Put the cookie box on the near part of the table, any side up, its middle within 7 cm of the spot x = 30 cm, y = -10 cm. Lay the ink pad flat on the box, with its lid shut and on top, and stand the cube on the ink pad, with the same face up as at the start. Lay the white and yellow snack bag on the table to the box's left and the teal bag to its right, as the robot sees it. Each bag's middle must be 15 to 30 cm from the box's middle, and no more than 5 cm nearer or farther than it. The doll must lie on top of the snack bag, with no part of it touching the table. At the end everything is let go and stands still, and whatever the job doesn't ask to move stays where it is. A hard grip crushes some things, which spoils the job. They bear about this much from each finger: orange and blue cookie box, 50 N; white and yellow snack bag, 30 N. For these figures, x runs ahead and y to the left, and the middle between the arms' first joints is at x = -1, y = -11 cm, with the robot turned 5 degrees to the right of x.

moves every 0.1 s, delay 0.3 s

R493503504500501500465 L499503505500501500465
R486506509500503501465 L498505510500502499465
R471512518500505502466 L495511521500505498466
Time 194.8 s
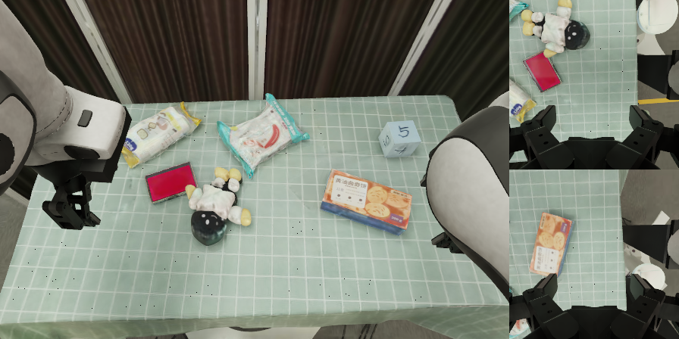C561 R566616295501600500492500400085e556532177 L442618304499600499493499400085e433531187

R458519525500508503482 L493516530499507497481
R443527534499510504500 L490524543498510496500
R433533540498512504500 L488530552497511496500
R427535545497513505500 L487535561497513496500
R424536548497514505500 L487538566496514495500
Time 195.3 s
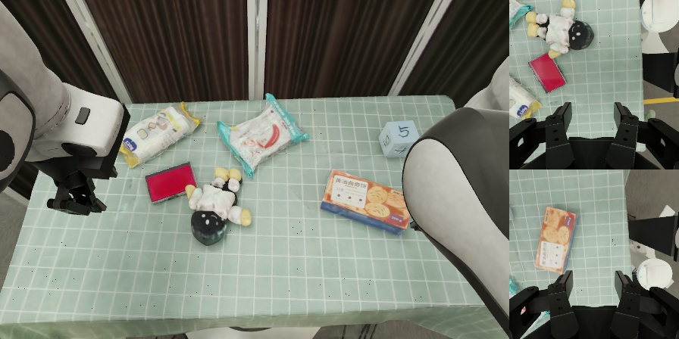C561 R560618299500600503488503401050e556531180 L441619307500600501489501401050e433530191

R424536550497514506500 L488540569496515495500
R424536550498514506500 L490540570495515494500
R424536550498514506500 L492539571496515494500
R424536549498515506500 L493539571496515494500
R423536549498515506500 L492539572496515494500
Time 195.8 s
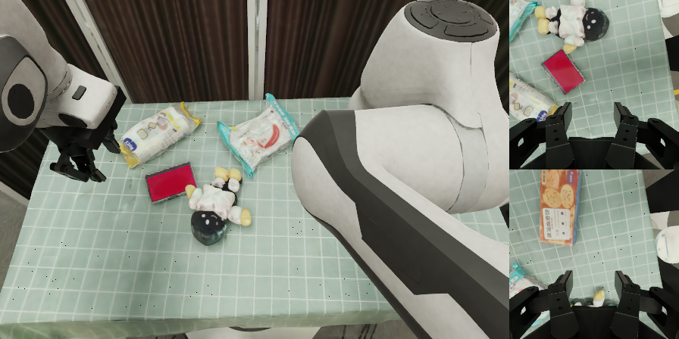C561 R534629313497600504473503404050e554525200 L434629326505600499473501404050e432524214

R423536549498514506500 L491539571497515494500
R425537550499514505500 L490539572497515495500
R426537551499514504500 L489539570496515495500
R427538551500514503500 L488538569496515495500
R426538552500514503500 L487538568495515494500
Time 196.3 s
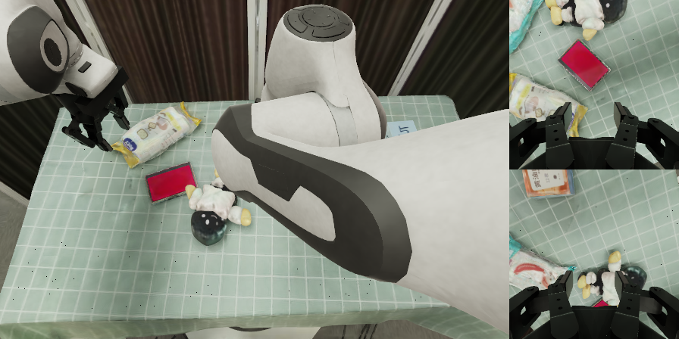C561 R507640329491599506457502410050e551525226 L429641348511599495456500410050e433527245

R425539552500513503500 L486538568495515494500
R426539552501513503500 L487539568495515494500
R428540554501514503500 L489540566495515494500
R429541554502514502500 L491540564495514493500
R433542552502513501500 L493540557496512494500
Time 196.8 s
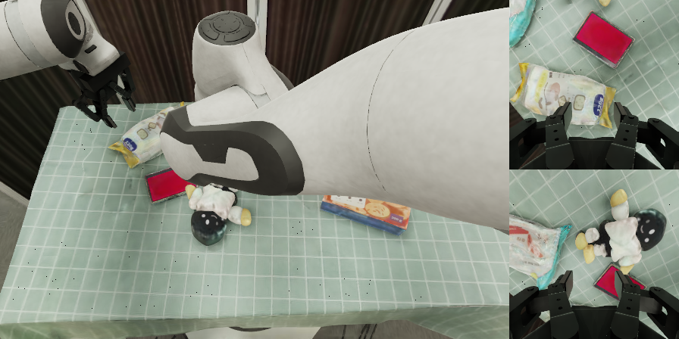C561 R480651344488599509442500419050e546534251 L424653371514598489440499420050e433540270

R437542549503512501500 L494538551496511494500
R449541542502510500500 L496535541497509495500
R459540536502509499500 L497532534498507496500
R474535528502506499500 L499527524499505496500
R485530521502505498500 L500522516499504497500
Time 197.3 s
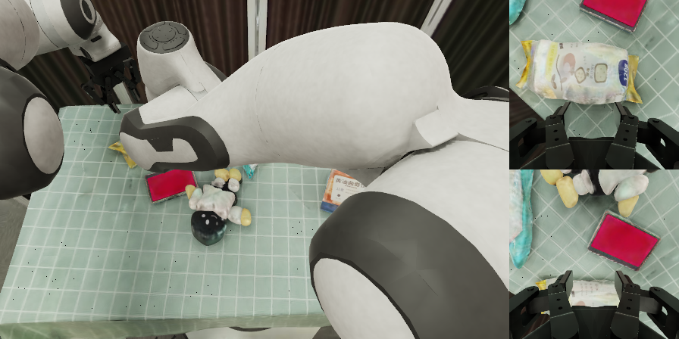C561 R454663358485598513430498429050e533551269 L419665389516597482429498430050e429560290

R493520515501503498500 L500514510499503497500
R498511511501502497500 L501508506499502497500
R499505508502502497500 L501504504
R500503505502501497500 L501503502
R501504503501501497500 L501503501
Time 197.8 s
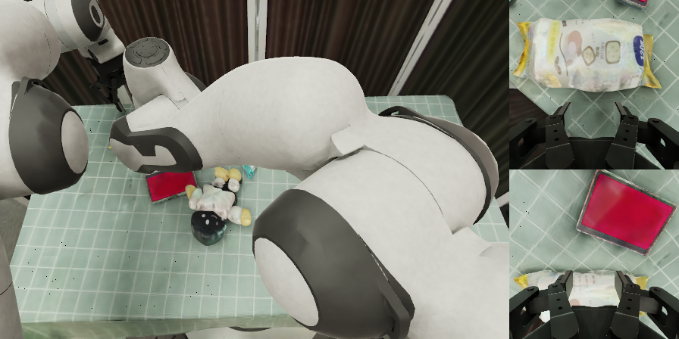C561 R445673365484598514426497433050e526563275 L418673396516597480426499433050e427573297

R501505503501501497500 L501504501
R501505502 L501504501
R500504502 L501504502
R500503501 L501503502
R500502501
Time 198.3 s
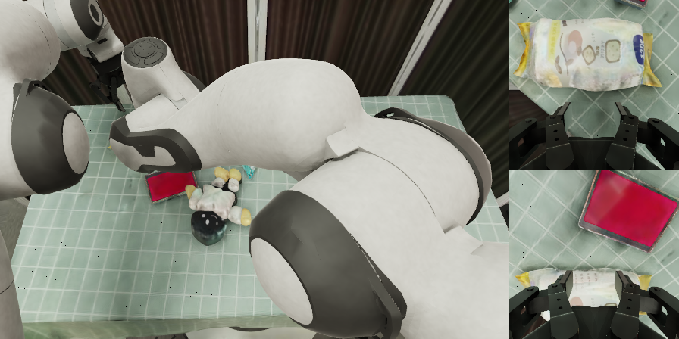C561 R445674366485598515426499433050e525565276 L418673396517596480425499433050e427574297

hold
L501498500
L500498499
hold
hold
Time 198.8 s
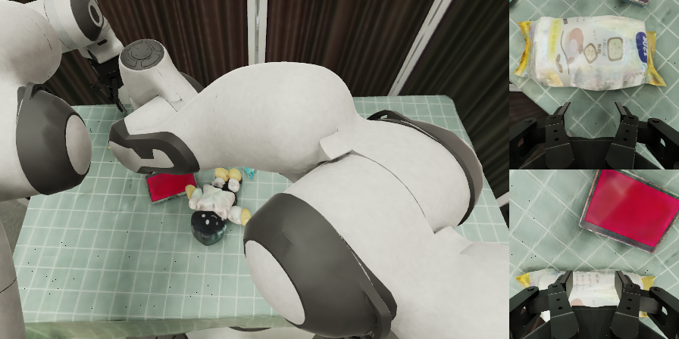C561 R445675367487598516425500434050e524566276 L418675397519596479425500434050e426576298

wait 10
R501505499 L500505498
R501510500 L501510498
R501519500 L501518498
R500527502 L502525499
R499531504 L503530502
R497532507 L503534504
R495527509 L505532505
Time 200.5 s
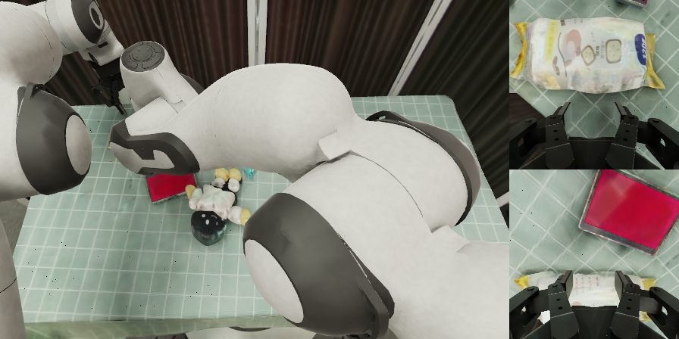C561 R445677366487598515425500434050e524567276 L418676395519596478425499434050e426576298

R493522511 L505528505
R492515512 L505521505
R492510512 L505516505
R491506512 L505511504503501501500
R491503512 L506508503503501501500
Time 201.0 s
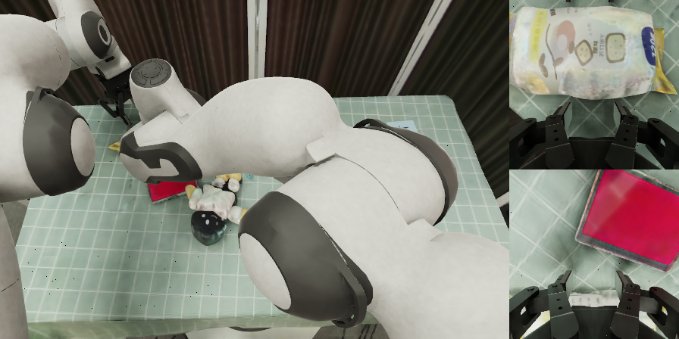C561 R446687366487598513425499434050e523572279 L419685394519596477426499433050e426579299

R491502512 L507506502
R491501512 L508503500
R491501512 L509501498
R491502512 L510499496
R491502512 L510498495
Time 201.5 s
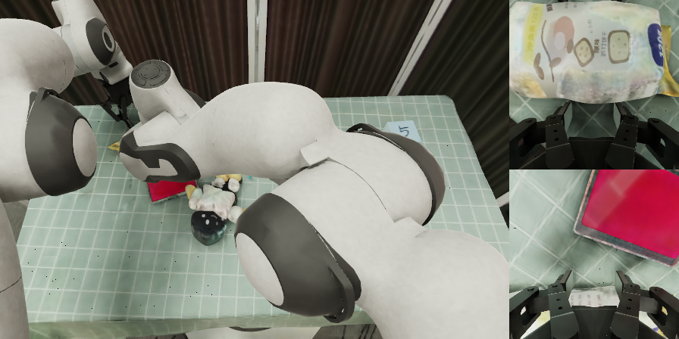C561 R444688368486598514425499434050e522575280 L420688393519596478426499433050e427579299

R491502512 L510499495
R491501511 L510498495
R492500510 L510497496
R492497510 L510495496
R492493510 L510492496
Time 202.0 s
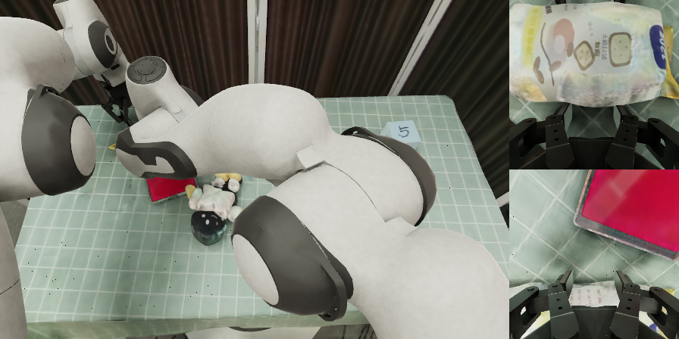C561 R443688369487598513425499434050e521577280 L421688393518596479426500433050e427577298

R492486509503499501500 L510485496
R492479509503499501500 L510480496
R493471508 L510473495
R493464507 L510469493
R494462505 L510470492
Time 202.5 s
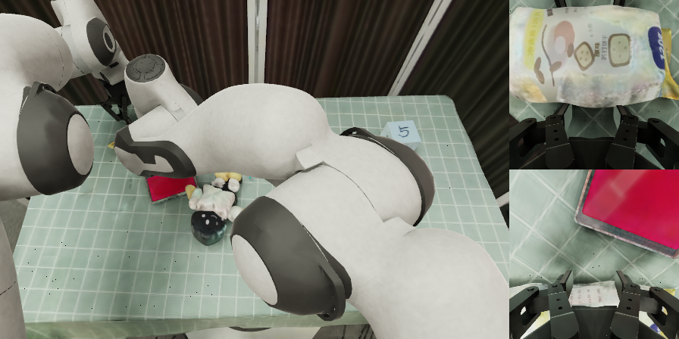C561 R442687370487598513425499434050e521577280 L421686393518596480426500433050e427575297

R493464504 L510474491
R493473503 L509484490497501500500
R493482502 L509493489497501500500
R492489501501499503500 L508500489496501501500
R492492501501499503500 L508502489496501501500
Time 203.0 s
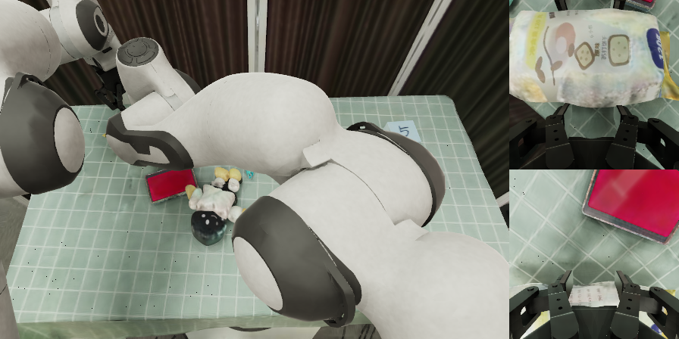C561 R443678372489598514425501434050e521574279 L421675394518597483425502433050e427570295

R492492501501499503500 L508502489496501501500
R492492502502499503500 L508502490497501501500
R491492502502499503500 L508502490497501501500
R491492502502499503500 L508502490497501501500
R491491502502499503500 L508501490497501501500
R491491503502499503500 L508501491497501501500
R492491503502499503500 L508501491497501501500
R492491499502498503500 L507501485497499501500
R491491494502496503500 L507501479497498501500
R492491485502493503500 L506501468497495501500
R492490478502491504500 L506501459497492500500
R494488470502488504500 L505500449498489500500
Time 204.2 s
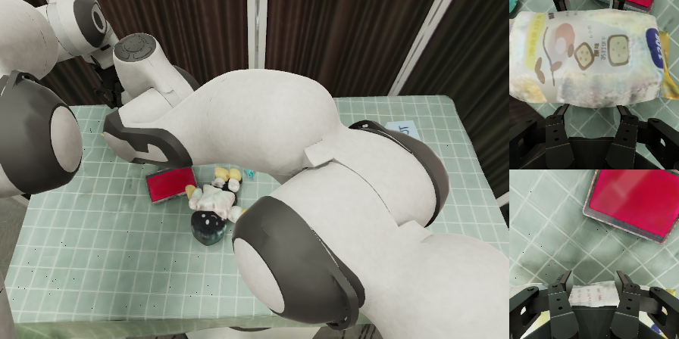C561 R443677371489598514425501434050e521572278 L421674393519597482426502433050e427568294

R495487464502486504500 L506498442498487500500
R496486468502488504500 L507497447498488500500
R497486466503487505500 L509497445499487500500
R497487465503487505500 L510497445499487500500
R498488466503487505500 L510498446499487499500
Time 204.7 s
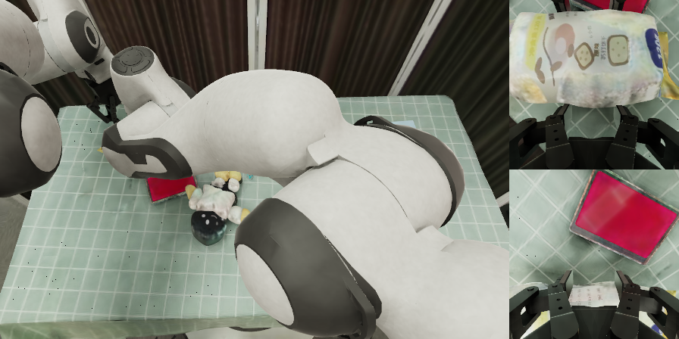C561 R442678362489599511432501427050e522567276 L419675382520596482432500427050e428559289

R497488464503486505500 L510499444499487499500
R496487463503486505500 L510498443499486499500
R496487466503486505500 L510498447499487500500
R496487465503486505500 L510497446500487500500
R495486465503486505500 L511497446500487500500
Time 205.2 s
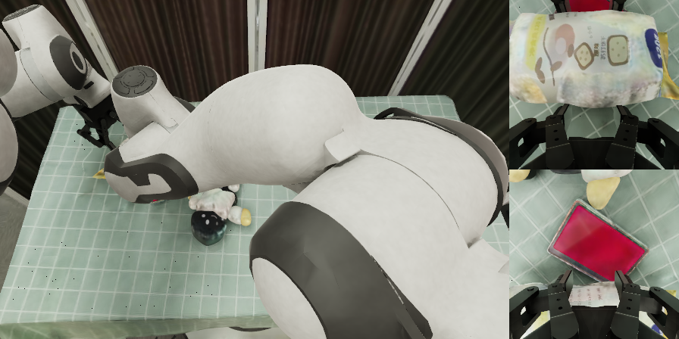C561 R444678348487599509443500418050e525559272 L417675365522596485443500418050e428547279

R495487467503487504500 L511497449500487499500
R494487466503487504500 L511497448500487499500
R493487465504486505500 L510497448500487499500
R493487467504487505500 L511497451500488500500
R493487466503486505500 L511496450500487500500
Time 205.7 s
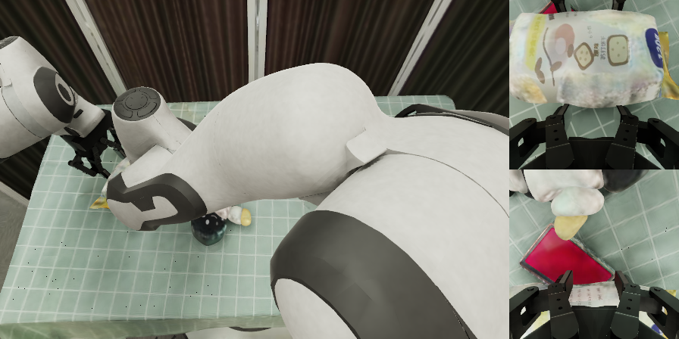C561 R445679335485599506456499410050e528553268 L416676347524596488457500410050e428538268

R493486465503486505500 L512496450500487500500
R492486468503487505500 L511495453501488500500
R491487467504487505500 L511496453501488500500
R491489465504487505500 L511497452501487500500
R490490467503487505500 L511497454500488500500
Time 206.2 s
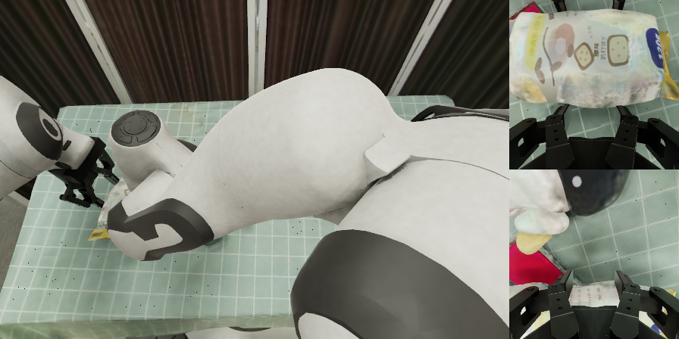C561 R446679321485599503470498405050e530548264 L415676329526596491471499404050e428532258

R490492466503487505500 L511499454500488500500
R489494466503486505500 L511501454501488500500
R489495470503487506500 L511502459501488500500
R489498471503488506500 L511505462501490500500
R489500475503490506500 L511507468501491500500
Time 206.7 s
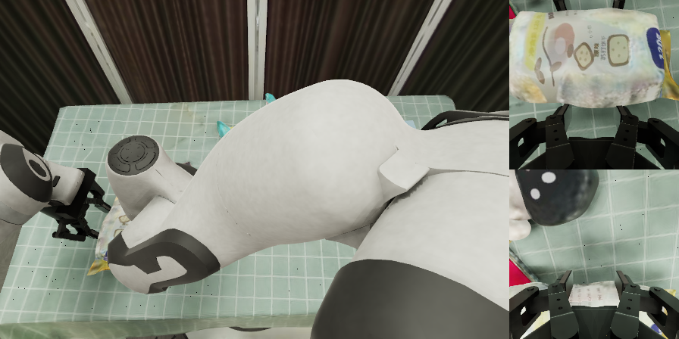C561 R446679308484599500484498401050e531545261 L415677312527596495485499401050e428527247

R488501479503491506500 L510507474501493500500
R487498485503493505500 L510504484501496500500
R486499489503495505500 L509505490
R485501493503496505500 L508506496
R485503494503496505500 L508507498501500499500
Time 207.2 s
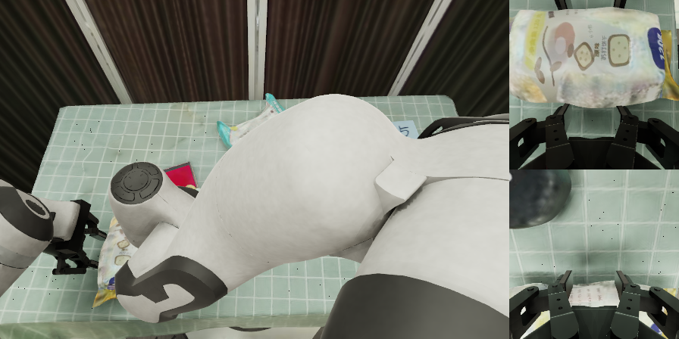C561 R447683298484599498496497400050e531544260 L416681297527596499500499400050e428526241

R485504495503497505500 L508508499
R485505495502497505500 L507509500
R485507496502498505500 L506511501
R485508497502498505500 L506513503
R485509498502498505500 L506515504
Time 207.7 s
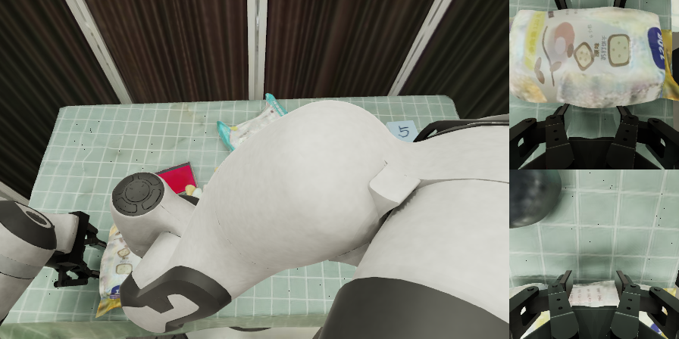C561 R448685295484599498500498400050e531544260 L416683293528596501504500400050e428526241

R485507499502498505500 L506514505
R486504500502499505500 L506512506499503501500
R486501501502499505500 L507509508499503501500
R486500501502499504500 L507508509499503501500
R486500501502499504500 L507507509499503501500
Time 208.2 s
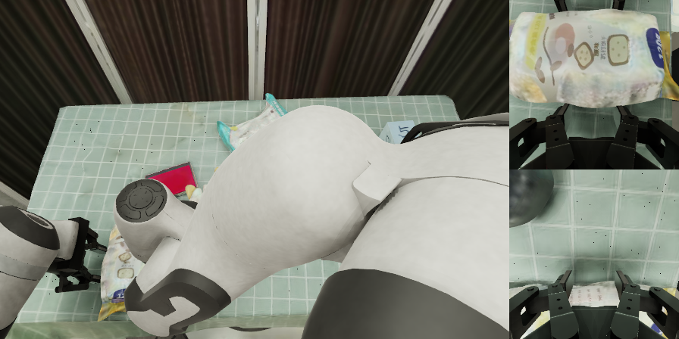C561 R447688294483599498501498400050e530545261 L416685292528596502504501400050e428526243

R486500501502499504500 L507507509499503501500
R486500501502499504500 L507507509499503501500
R486500501502499504500 L507507509499503501500
R486500501502499504500 L507507509499503501500
R486500501502499504500 L507510508499503501535
R486500501502499504500 L507513508499503501535
R494500501502499504500 L500511506499503501534
R503499500502499504500 L494508504498504500522
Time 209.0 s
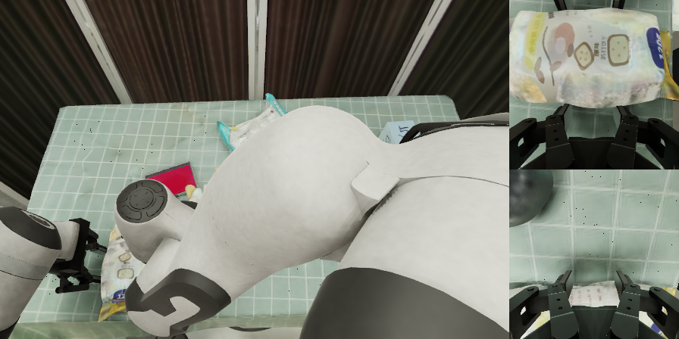C561 R447688294483599498501498400050e529545261 L416686292528596502505501400050e428526243

R510499500502499504500 L488505504498503500509
R519500500502499503500 L482501503499503501500
R521498500501499503500 L481499504499503501500
R520495500 L482498504499503500500
R515486499 L488489507
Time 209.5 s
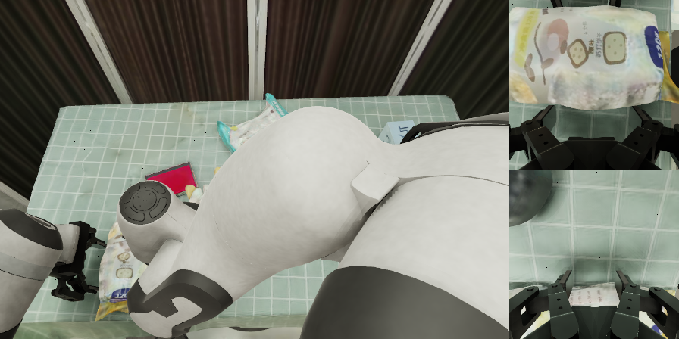C561 R448688294481598498501499400050e530545261 L415687290528596502505501400085e428527245

R512478498 L492481509
R513465497501499501500 L501466516501498501500
R517454497501500499500 L509453521502494502500
R533445497501503497500 L525448528502487504500
R547440498501505496500 L539447531503482506500
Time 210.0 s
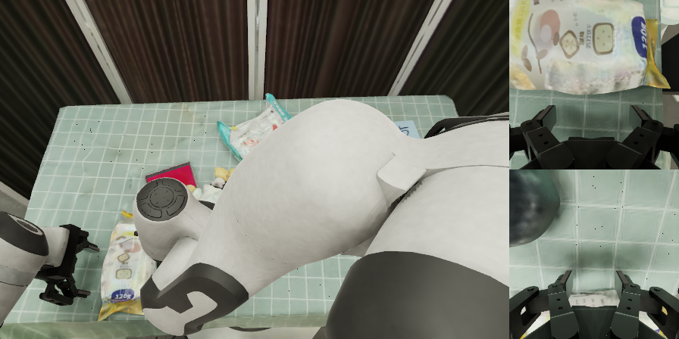C561 R451686295479598499501499400050e534543260 L411686289528596499503498400085e427526242

R565443498501508495500 L554456536502477508500
R577449498502509493500 L564466539500473509500
R586458498502510492500 L570478543499471510500
R589465498502511491500 L571487547498470510500
R588468498502512492500 L572492551498469510500
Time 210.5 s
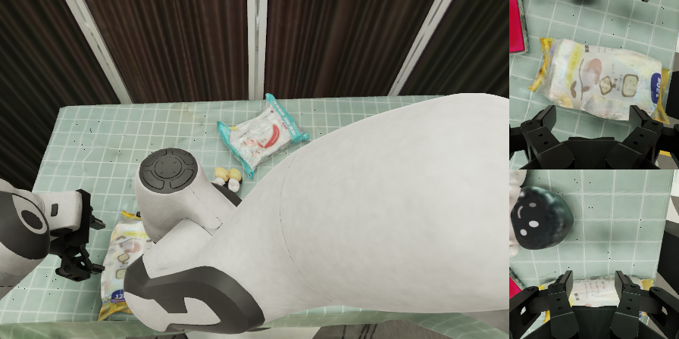C561 R460668297481598498495497400050e542533246 L423671299524597504524498403085e433523225

R587470498502512492500 L572494556497469509500
R585471499501512493500 L574498560496468508500
R583472500501512494500 L577502563496467507500
R575477499500511496500 L575507562495468505500
R568481499500510497500 L574511559493468503500e498516584
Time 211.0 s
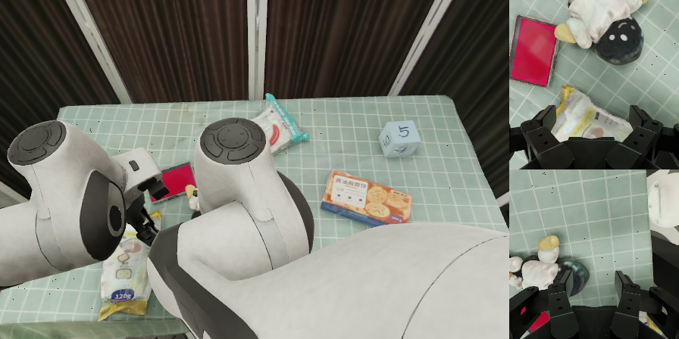C561 R490655299492600500480498402050e546525219 L449664311509599507560500420085e440524224

R556490497500509498500 L567516554493473501500e496519583
R547498497500507498500 L558520549494477500500
R533506496500504499500 L541525537495485500500
R523511495 L529526527497491500500
R515509496 L519520519498495500500
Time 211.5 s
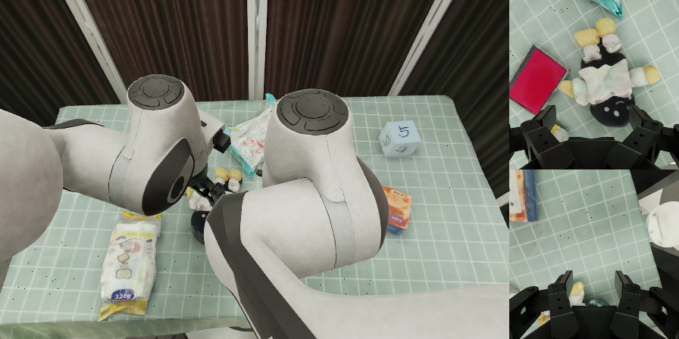C561 R515648302499600500466500406050e547525205 L471664327500600503586502448085e442526241

R510507497 L512512515
R507504500 L509505514
R506503501 L508501514
R506503501 L509500514
R506503501 L509501513
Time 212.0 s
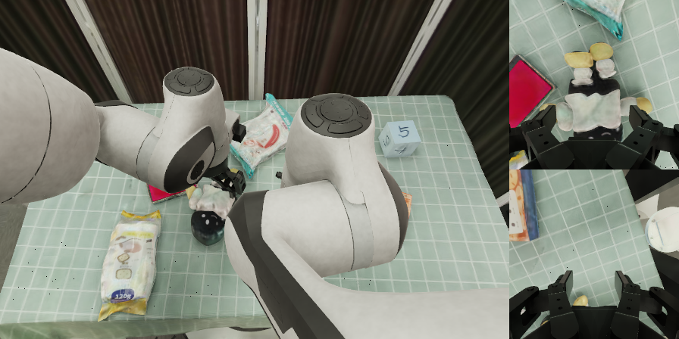C561 R521650300500600498462499407050e546525204 L478671332500600498591499458085e441530255

R505502500 L509502511
R504501500 L507504508
L503504504
L500503501
hold
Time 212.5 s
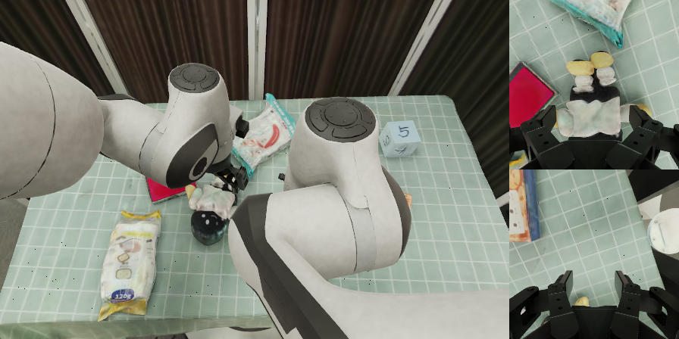C561 R522651301500600500464500407050e546525204 L480670335500600500591500458085e441531256

L498499499
L499497499
L499497499
L499497499
L499497499
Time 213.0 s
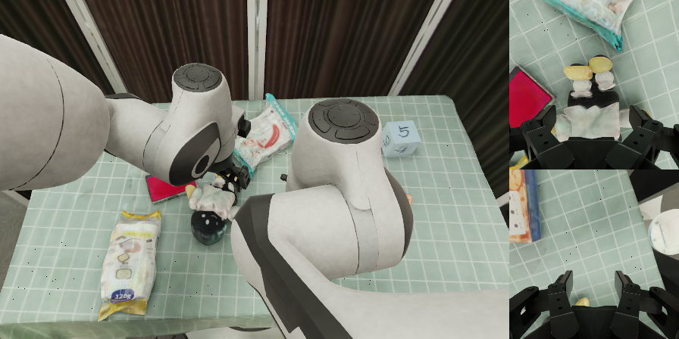C561 R523651301500600500464500407050e547525204 L480672336500600499591500458085e441532258

R499500498 L499497499
R499501498 L499497499
R499501498 L499497499
L499497499
L499497499
L499497499
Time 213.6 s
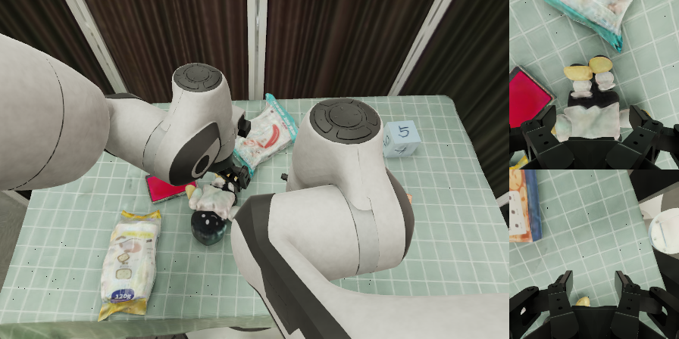C561 R523650301500600500463500407050e546525203 L480672336500600499591500458085e441532258

L499498499
L499499499
hold
L499501498
L499501498
L499501498
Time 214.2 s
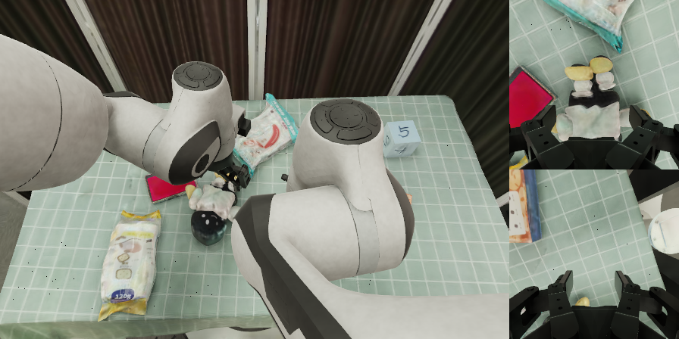C561 R523651301500600500463500407050e546525203 L480671336500600500591500458085e441532257

L501505500
L504508503
L505517504500499500500
L506525505
L506535504
L507542504500498498500
L507544504500498497500
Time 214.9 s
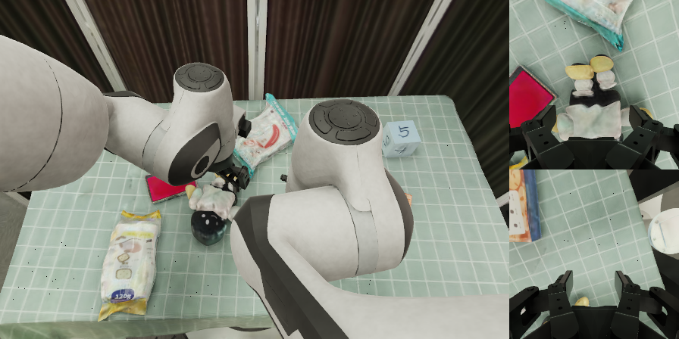C561 R522651301500600500464500407050e546525203 L480671335498600500591502458085e441532258

L507543503500498497500
L506536502500498497500
L505529502
L505520503
L505514505
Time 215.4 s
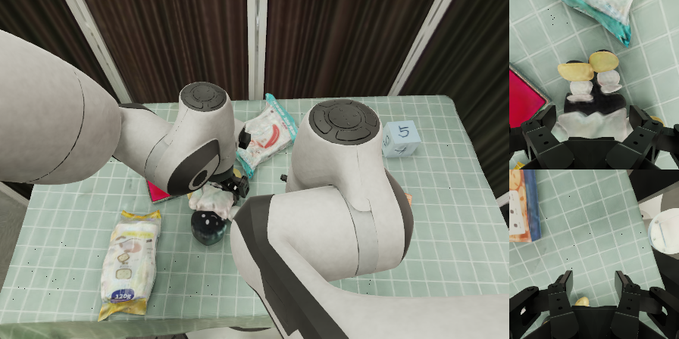C561 R522651301500600500464500407050e546525203 L479681334498600499591502459085e441535264

L506511505
L506510505
L506510505
L506510505
L505510504
L504509503
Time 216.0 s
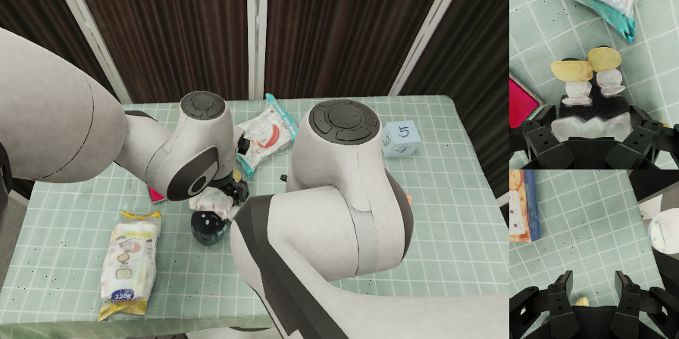C561 R522651301500600500464500407050e546525203 L479685334498600499591501459085e441538268

L503506503
L502502504
L501499504
L500498503
L500497501
